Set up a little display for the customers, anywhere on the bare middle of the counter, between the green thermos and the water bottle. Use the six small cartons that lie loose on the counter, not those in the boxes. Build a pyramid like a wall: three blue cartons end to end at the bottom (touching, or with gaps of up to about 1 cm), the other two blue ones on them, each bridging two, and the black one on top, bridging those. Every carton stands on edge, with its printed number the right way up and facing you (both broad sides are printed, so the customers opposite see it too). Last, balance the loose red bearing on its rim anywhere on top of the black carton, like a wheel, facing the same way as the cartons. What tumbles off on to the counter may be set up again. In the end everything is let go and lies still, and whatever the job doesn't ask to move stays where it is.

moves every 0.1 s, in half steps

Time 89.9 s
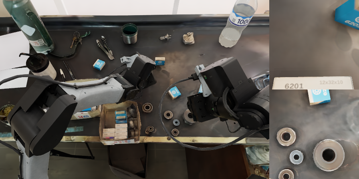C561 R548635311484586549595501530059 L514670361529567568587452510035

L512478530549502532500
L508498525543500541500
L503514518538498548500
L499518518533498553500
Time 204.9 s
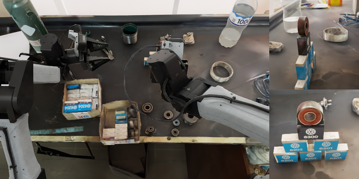C561 R529634351503546589600500496060 L478643369599501516516503401066

done
